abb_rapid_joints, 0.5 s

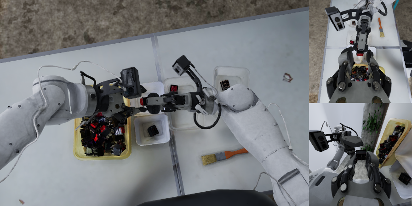R joints -62 -68 57 -59 34 -28 69, 411 -20 182, 14 98 12, 10 11 -99, 27. L joints 16 -52 2 -86 35 -38 -11, 412 1 205, -1 -81 -59, -100 1 0, 35. Camera 204 2 1078, 22 -4 -97, -18 -98 0
T_ROB_R: MoveAbsJ [-61.9,-68.3,57.2,-58.9,34.1,-28.0,69.0], vmax, fine, tool0;
T_ROB_R: g_MoveTo 26.6;
T_ROB_L: MoveAbsJ [15.7,-51.5,1.9,-86.0,34.6,-37.9,-10.7], vmax, fine, tool0;
T_ROB_L: g_MoveTo 35.3;

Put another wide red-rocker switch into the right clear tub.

T_ROB_R: MoveAbsJ [-63.0,-65.3,58.0,-60.7,34.4,-27.4,69.3], vmax, fine, tool0;
T_ROB_R: g_MoveTo 12.7;
T_ROB_L: MoveAbsJ [15.3,-49.5,2.0,-88.2,33.8,-37.5,-12.3], vmax, fine, tool0;
T_ROB_L: g_MoveTo 37.3;
